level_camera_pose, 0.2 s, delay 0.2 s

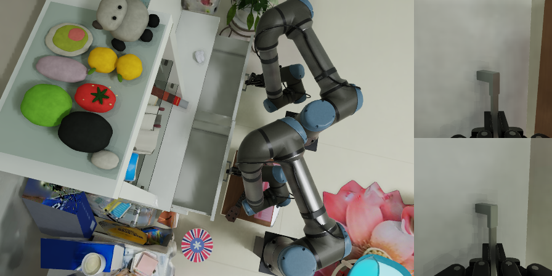R 229 1470 732, -69 70 16, 69 71 -16, 9. L 114 1470 229, -69 70 16, 69 71 -16, 9. Camera 1658, 0 96 27, 100 0 0
R557867433431570516569571484009 L528868307431570516569571484009

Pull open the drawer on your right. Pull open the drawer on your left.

R560867432431570516569571484026 L531868307431571516569571484026
